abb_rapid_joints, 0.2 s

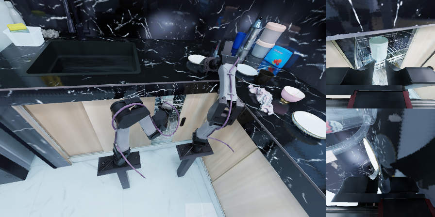R joints -21 77 97 -52 -9 86, 364 -305 29, 84 -16 -52, -50 12 -86, 7. L joints -70 97 25 85 -46 11, 249 -79 -187, 91 -38 16, -39 -92 -1, 33. Camera -331 150 416, 65 -24 -72, -22 -97 11
T_ROB_R: MoveAbsJ [-21.2,76.6,96.7,-51.9,-9.1,86.0], vmax, fine, tool0;
T_ROB_R: g_MoveTo 7.1;
T_ROB_L: MoveAbsJ [-70.0,96.9,25.1,85.3,-46.2,10.5], vmax, fine, tool0;
T_ROB_L: g_MoveTo 33.3;

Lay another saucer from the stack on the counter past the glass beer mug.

T_ROB_R: MoveAbsJ [-21.1,75.1,94.6,-51.2,-9.0,86.0], vmax, fine, tool0;
T_ROB_R: g_MoveTo 0.0;
T_ROB_L: g_MoveTo 34.2;
